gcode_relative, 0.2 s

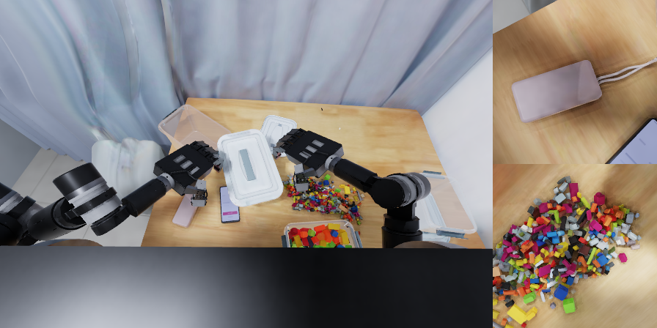R 450 -180 243, -14 67 -73, 85 -29 -43, 117, tips -37 84 168, 54 207 225, 67 239 202, 64 257 170. L 398 163 242, -14 -69 -71, -84 -30 45, 117, tips -34 -91 164, 40 -214 210, 51 -245 187, 49 -262 154. Base. Camera 114 1 904, 50 1 -87, 1 -100 0

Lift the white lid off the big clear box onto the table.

T2 G91 G1 X0.0 Y0.0 Z0.0 A0.0 B0.0 C0.0 S117.3
M100 (base) 2.7 -0.1 -1.1
